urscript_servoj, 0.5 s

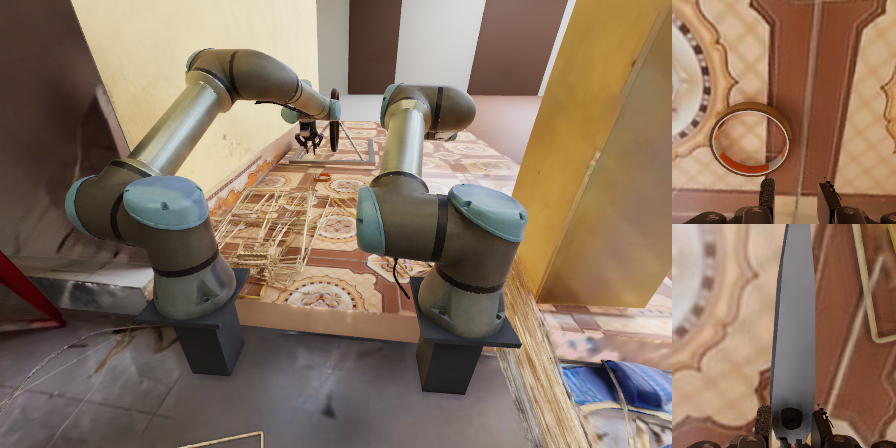R joints 81 -19 38 -128 -85 -16, 967 -266 77, 34 4 -94, -13 99 -1, 26. L joints 75 -30 49 -130 -85 -13, 933 167 163, 36 0 -93, 1 100 0, 28. Camera -411 -57 531, 87 7 -50, 8 -100 0
servoj([1.4059, -0.3314, 0.6557, -2.2413, -1.4820, -0.2746]) # right
rq_move(180) # right
servoj([1.3073, -0.5288, 0.8552, -2.2650, -1.4860, -0.2320]) # left
rq_move(173) # left

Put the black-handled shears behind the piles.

servoj([1.4079, -0.1951, 0.5092, -2.2296, -1.4810, -0.2720]) # right
rq_move(240) # right
rq_move(172) # left
